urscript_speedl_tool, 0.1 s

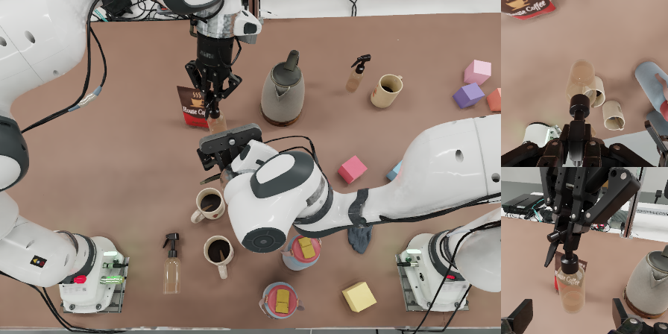R -73 691 352, -25 53 81, 95 -1 30, 86. L -108 649 420, -17 91 -37, 92 0 -40, 15. Camera 1036, -2 93 36, 100 2 0

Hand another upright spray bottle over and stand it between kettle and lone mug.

speedl(in_tool([-0.003, 0.005, 0.132, 0.00, 0.00, 0.00]), a=5) # right
rq_move(0) # right
speedl(in_tool([0.000, 0.000, 0.000, 0.00, 0.00, 0.00]), a=5) # left
rq_move(254) # left
